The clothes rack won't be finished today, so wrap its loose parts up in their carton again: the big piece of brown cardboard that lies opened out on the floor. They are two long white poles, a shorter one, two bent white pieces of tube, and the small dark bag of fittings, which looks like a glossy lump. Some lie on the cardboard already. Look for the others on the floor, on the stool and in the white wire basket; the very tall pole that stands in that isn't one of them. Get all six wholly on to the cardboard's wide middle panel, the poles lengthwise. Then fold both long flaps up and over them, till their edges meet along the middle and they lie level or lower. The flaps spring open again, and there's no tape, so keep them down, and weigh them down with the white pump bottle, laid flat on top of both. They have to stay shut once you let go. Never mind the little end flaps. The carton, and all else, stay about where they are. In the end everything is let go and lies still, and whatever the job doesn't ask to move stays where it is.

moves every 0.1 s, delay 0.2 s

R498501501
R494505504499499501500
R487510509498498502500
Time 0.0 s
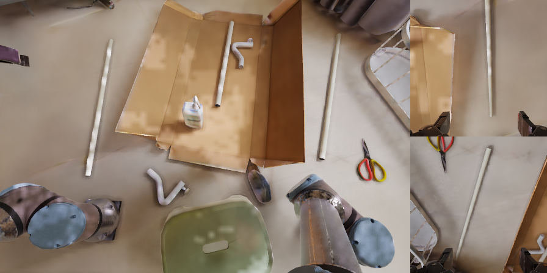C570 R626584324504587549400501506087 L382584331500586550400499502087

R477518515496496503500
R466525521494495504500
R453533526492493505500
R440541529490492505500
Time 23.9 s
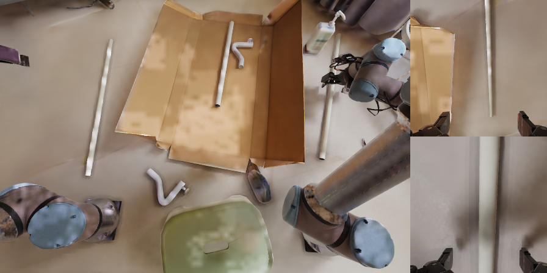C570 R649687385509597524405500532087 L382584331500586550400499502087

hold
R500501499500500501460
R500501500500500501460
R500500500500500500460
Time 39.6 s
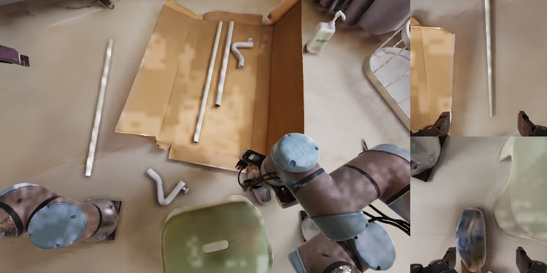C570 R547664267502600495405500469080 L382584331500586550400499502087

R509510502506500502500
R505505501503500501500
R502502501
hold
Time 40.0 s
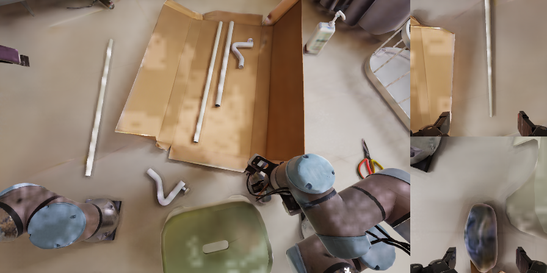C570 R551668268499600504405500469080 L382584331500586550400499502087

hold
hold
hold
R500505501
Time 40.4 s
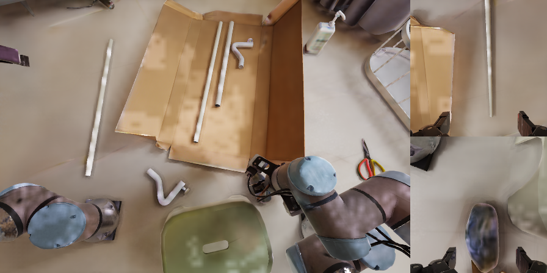C570 R551668268498600505405500469080 L382584331500586550400499502087

R500519503
R500536504
R502551503
R503556500
R504549497
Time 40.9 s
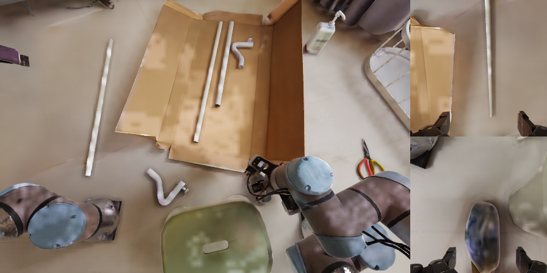C570 R551673269498600505405500469080 L382584331500586550400499502087

R503535497
R503521497
R502511498
R501505498
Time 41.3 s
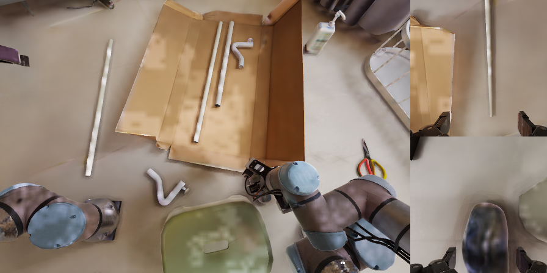C570 R552684269498600505405500469080 L382584331500586550400499502087

R500503499
hold
hold
hold
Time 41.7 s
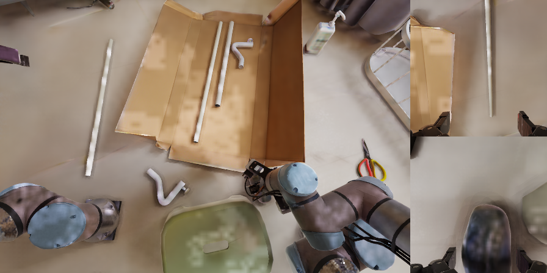C570 R552685269498600505405500469080 L382584331500586550400499502087

hold
hold
hold
R500499500500500500460
R500499500500500500460
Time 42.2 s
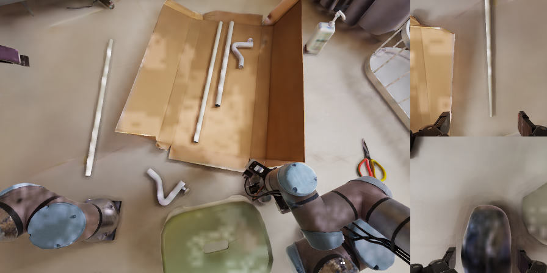C570 R552686269498600504405500469080 L382584331500586550400499502087

R500499500500500500460
hold
R500499501501500500460
R500500501501500500460
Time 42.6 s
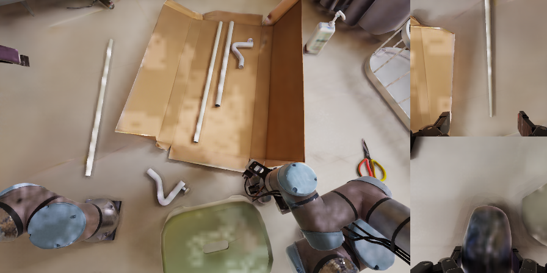C570 R552686269499600504405500469062 L382584331500586550400499502087

R500500501501500500460
R500500501500500500460
hold
hold
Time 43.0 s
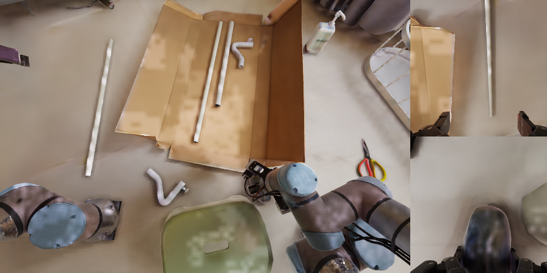C570 R552685269498600505405500469059 L382584331500586550400499502087

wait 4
R498496498500498500490
R495491496500496500490
R493486495501494500490
R492482494501493500490
R491479494501492500490
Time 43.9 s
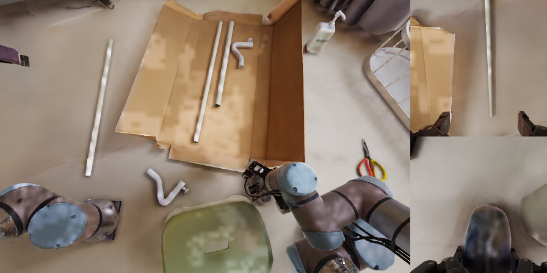C570 R552684268499600504405500467059 L382584331500586550400499502087

R493483495501494500490
R495481497500496500490
R496480498
R497478499
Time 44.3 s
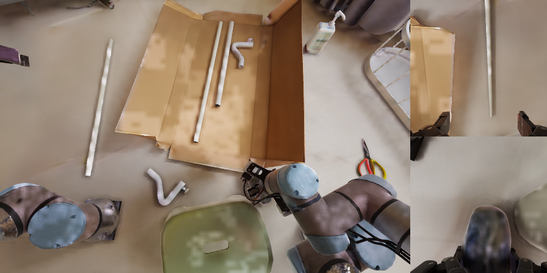C570 R550680267498600504407500462059 L382584331500586550400499502087

R496476500
R496475500
R497481500
R498487500
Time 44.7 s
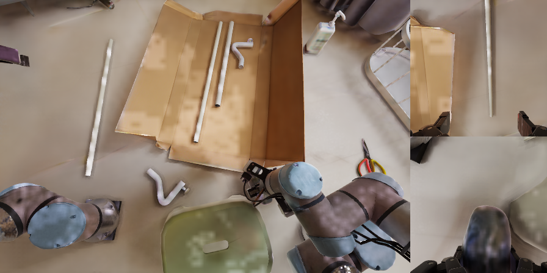C570 R549676267498600504408500461059 L382584331500586550400499502087

R499492500
R499496500
R499498500
hold
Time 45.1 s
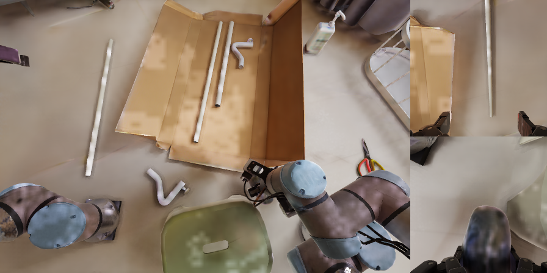C570 R549672267498600504408500461059 L382584331500586550400499502087

hold
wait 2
R481486516503502505490
R439454550507508516490
R396423581510513527490
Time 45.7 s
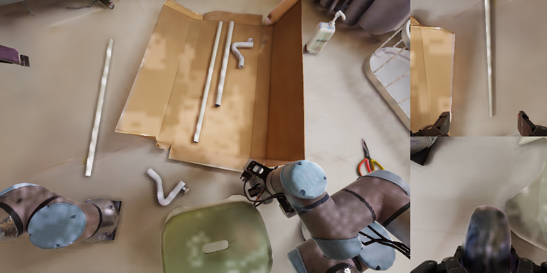C570 R548671267498600505408500461059 L382584331500586550400499502087

R404429574509512524490
R426445556506509519490
R435452547505507517490
R457469530503504511490
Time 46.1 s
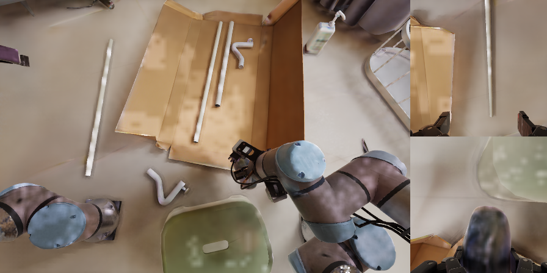C570 R528656283481597513406485469059 L382584331500586550400499502087

R470479521502503508490
R483488512501502504490
R491494506
R496497503
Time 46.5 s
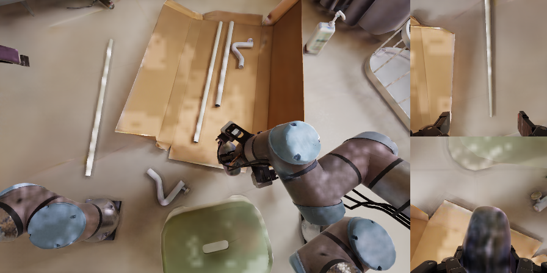C570 R518649290473595516407478472059 L382584331500586550400499502087

R498499501
hold
hold
hold
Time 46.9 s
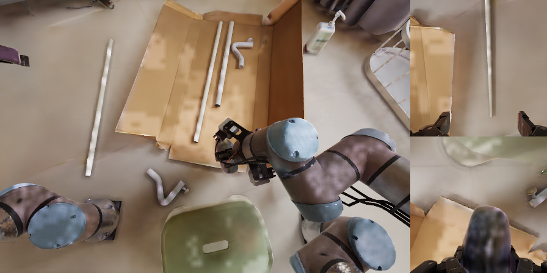C570 R517648290472595516407477473059 L382584331500586550400499502087

R501500506
R500499524499503498490
R500498552498507496490
R503499585496511494490
R507504617494516491490
R508505600495513493490
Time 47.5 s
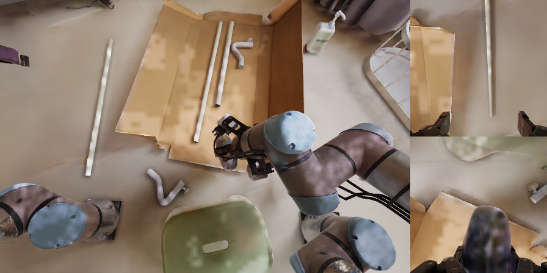C570 R516648298474595516405479476059 L382584331500586550400499502087

R514513619494516491490
R524524634493517491490
R522522609495514492490
R532533624494516491490
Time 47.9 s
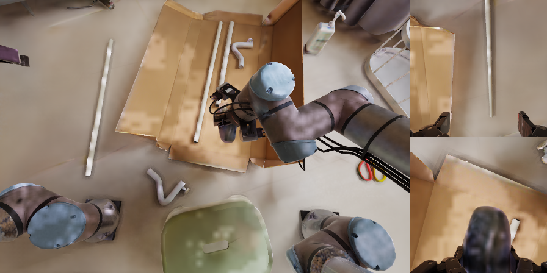C570 R518649325483597514402485489059 L382584331500586550400499502087

R541544629493517491490
R536537603494514493490
R543546607494515492490
R547550600494514493490
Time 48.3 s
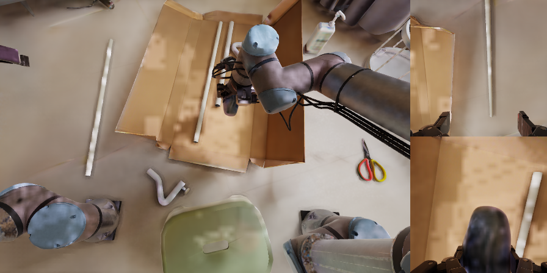C570 R525657355492599511400492503059 L382584331500586550400499502087

R548551592494513493490
R542544573495511494490
R531531549496507496490
R520520529498504498490
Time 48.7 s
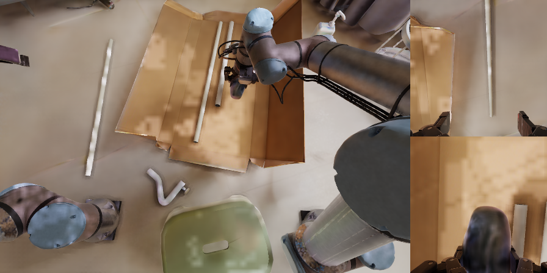C570 R534668378499600507401498514059 L382584331500586550400499502087

R511511515
R506505507
R504502503
R503501502
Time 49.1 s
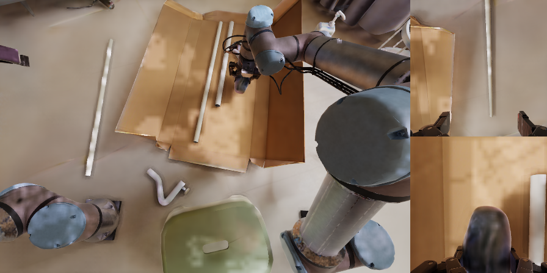C570 R539673385501600505401500517059 L382584331500586550400499502087

R502501501
hold
hold
hold
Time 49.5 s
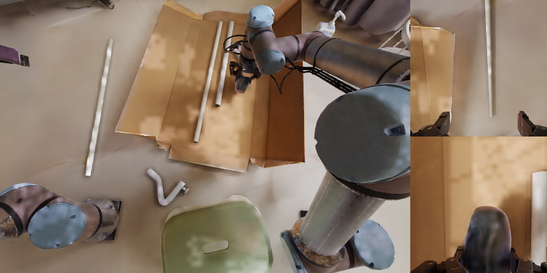C570 R539673386501600505402500517059 L382584331500586550400499502087

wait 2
R500510499
R500529499
R500539499
R500535499
R500526499
R500515499
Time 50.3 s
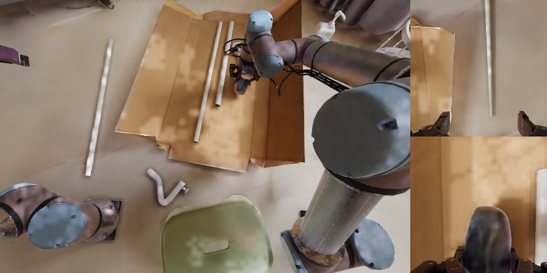C570 R539679386501600505402500517059 L382584331500586550400499502087

R500508499
R500504499
R499502499
R499501500
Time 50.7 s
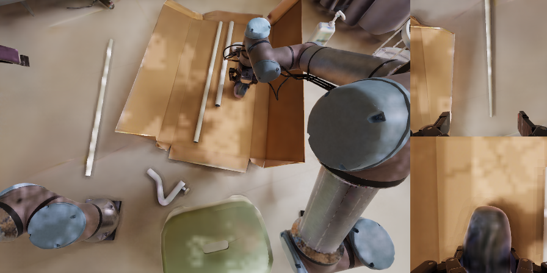C570 R539683386501600505402500517059 L382584331500586550400499502087

R499501500
hold
hold
hold
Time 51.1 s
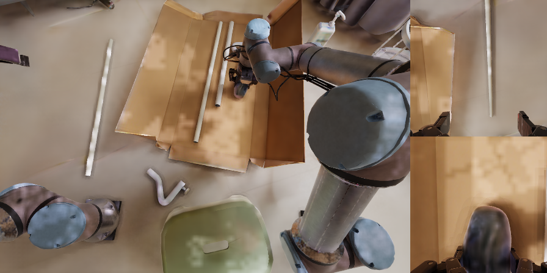C570 R540683385501600505402500517059 L382584331500586550400499502087

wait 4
R501499500499500500528
R501499500499500500528
R501493500500500500528
R501488500500500500528
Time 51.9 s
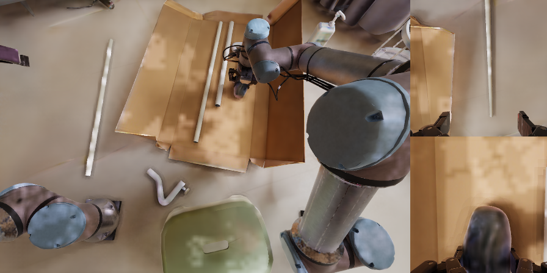C570 R539683386501600505402500517059 L382584331500586550400499502087

R501486500500500500523
R500480500500500500507
R500478500
R500476500
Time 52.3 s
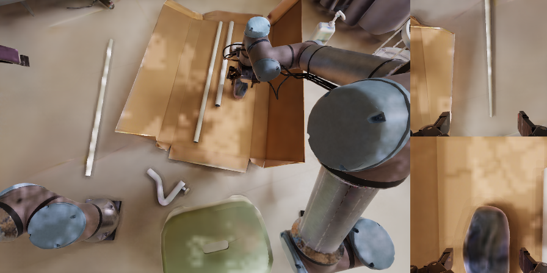C570 R539681385501600504402500517086 L382584331500586550400499502087

R500474501
R500479501
R500484501
R501490500
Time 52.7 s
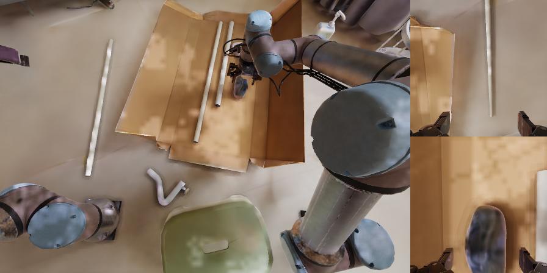C570 R539676385501600504402500517086 L382584331500586550400499502087

R501494500
R501496500
R500497500
hold
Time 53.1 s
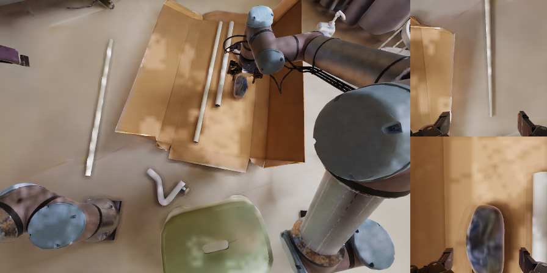C570 R539674385501600504401500517086 L382584331500586550400499502087

hold
hold
hold
hold
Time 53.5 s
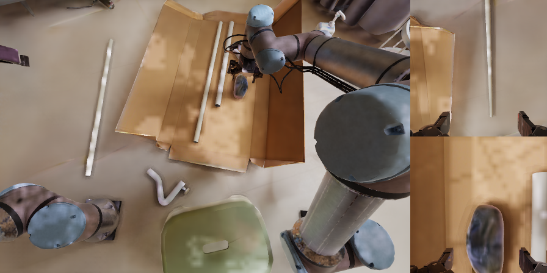C570 R539673385501600505401500517086 L382584331500586550400499502087

R504499501500503500500
R514492505499509502500
R529481510497518505500
R546467514495530509500
R564452518494541512500
R580438518492551515500
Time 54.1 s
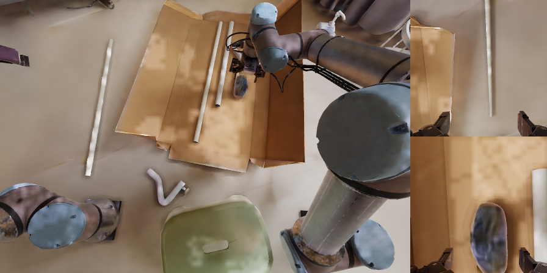C570 R543671387499600503404498526086 L382584331500586550400499502087

R593427516490559517500
R602417512488565519500
R580434508490551515500
R582430503490553515500
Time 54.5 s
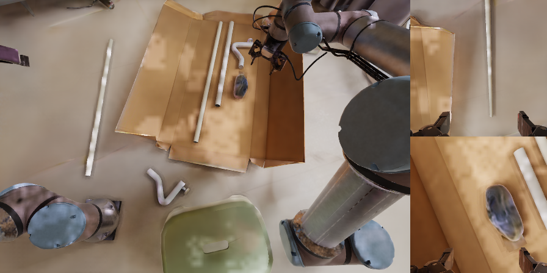C570 R563656391487599499424490565086 L382584331500586550400499502087

R582427498489554516500
R586421494488557517500
R586419490488557518500
R578424488488553517500
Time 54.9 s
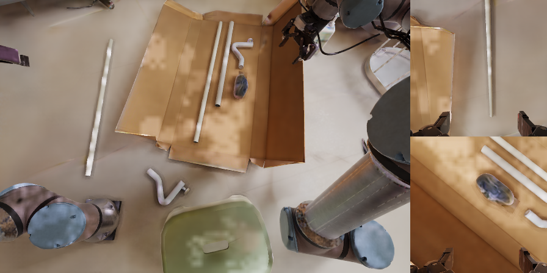C570 R583639392473596499462490592086 L382584331500586550400499502087

R565435488490545515500
R548450490492534512500
R531467493495522508500
R518481496497513505500
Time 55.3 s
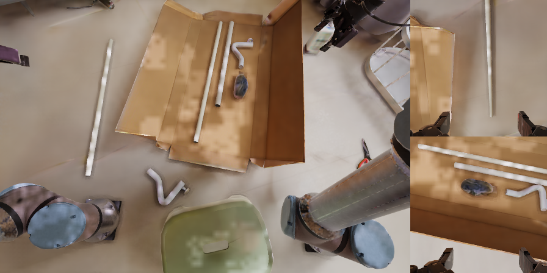C570 R601621390461592504505497600086 L382584331500586550400499502087

R509490498499507502500
R505495499499503501500
R502497500
hold
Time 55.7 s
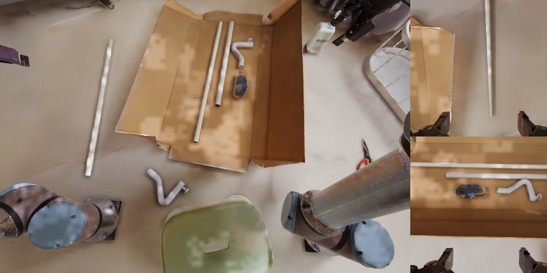C570 R605617389458591506515500599086 L382584331500586550400499502087

hold
hold
hold
hold
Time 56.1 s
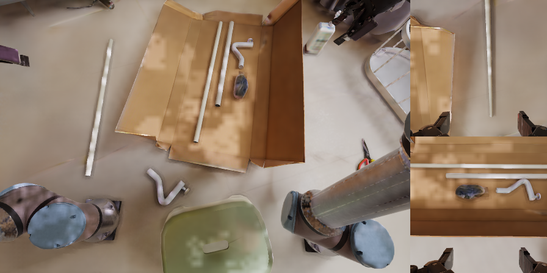C570 R606616389458591506516500599086 L382584331500586550400499502087

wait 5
R500511501
R499537504
R496571505
R493599504
R490611500
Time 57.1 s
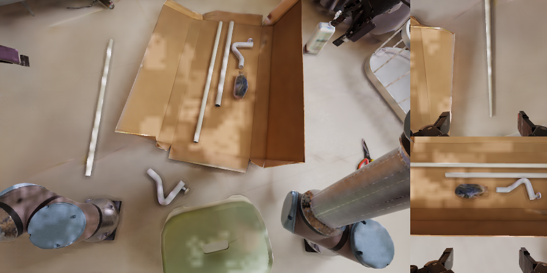C570 R606621389458591506516500599086 L382584331500586550400499502087

R490598497
R492571496
R494543496
R496523497
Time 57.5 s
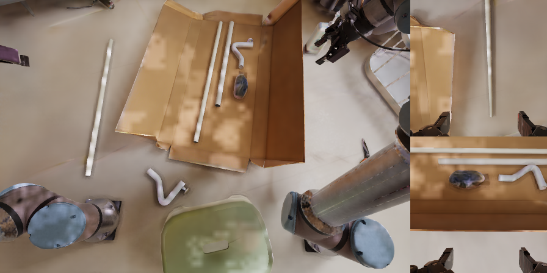C570 R604646390458591506516500599086 L382584331500586550400499502087

R498511498
R499505499
R499502499
hold
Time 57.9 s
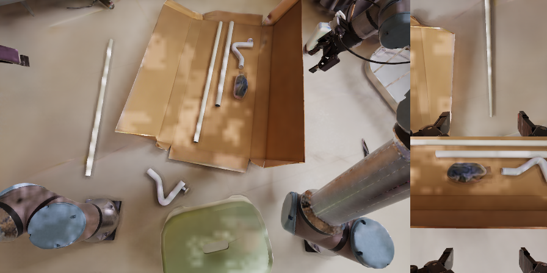C570 R603651389458591506516500599086 L382584331500586550400499502087

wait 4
L500503503
L502511513497500501500
L503524528494499501500
L503542545490498502500
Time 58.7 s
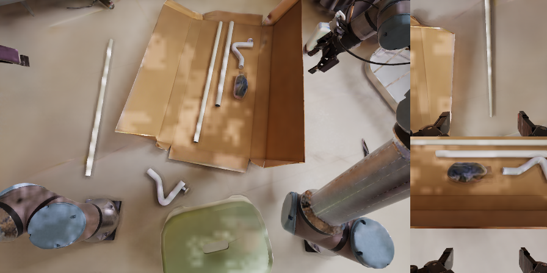C570 R603652389458591506516501599086 L382584331500586550400499502087

L502561560486498502500
L498581572482497502500
L493602579479497502500
L492584562483497501500
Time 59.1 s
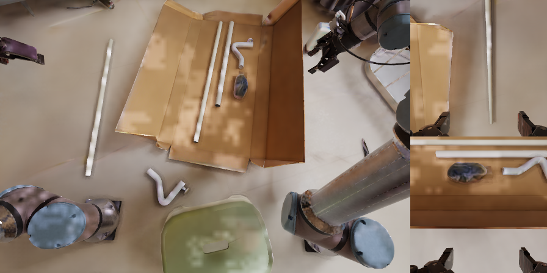C570 R603651389458591506516501599086 L383595343498591542400497501087

L487598561482497500500
L481611556481496499500
L483591543485497499500
L478605541484497499500
